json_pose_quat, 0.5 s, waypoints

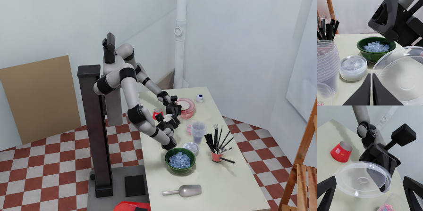R 307 -127 167, 10 99 -7, 80 -4 60, 89. L 368 -82 138, 0 -100 -5, -100 0 -2, 3. Camera 63 -1591 1285, 11 82 -56, 99 -13 0
{"right": {"position": [0.307, -0.127, 0.167], "rotation": [0.274, -0.361, -0.638, -0.622], "gripper": 0.089}, "left": {"position": [0.368, -0.082, 0.138], "rotation": [0.483, 0.509, -0.517, 0.491], "gripper": 0.003}}

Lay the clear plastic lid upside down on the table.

{"right": {"position": [0.319, -0.149, 0.157], "rotation": [0.261, -0.455, -0.570, -0.633], "gripper": 0.090}, "left": {"position": [0.362, -0.077, 0.126], "rotation": [0.430, 0.512, -0.606, 0.431], "gripper": 0.000}}
